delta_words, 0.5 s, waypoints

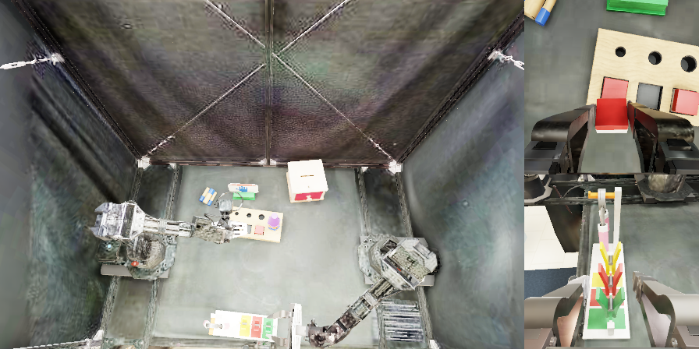R 14 1087 -18, -86 51 9, 10 0 99, 46. L -138 1154 332, 4 92 39, 100 -5 2, 33. Camera 1239, -1 90 44, 100 1 0

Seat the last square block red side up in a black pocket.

R right 0 tipaway 0 open 1 L right 56 up 5 away 11 tipaway 22 cw 5 close 33
